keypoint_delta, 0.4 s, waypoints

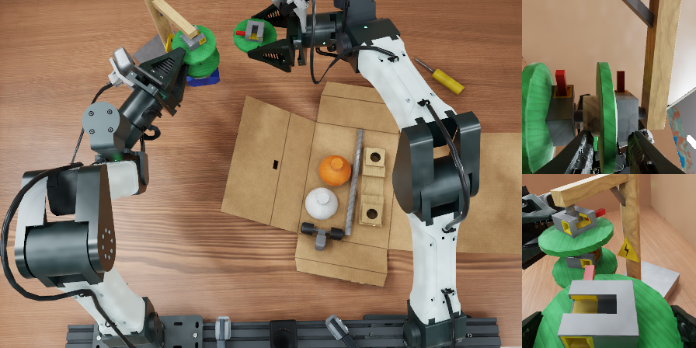R -40 682 490, -98 19 6, 8 12 99, 78. L -171 669 441, 60 -13 79, -8 -99 -9, 17. Camera 890, -4 95 32, 100 5 0

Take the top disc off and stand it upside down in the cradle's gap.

R501501497502502542496495459 L499499499499481498503519502
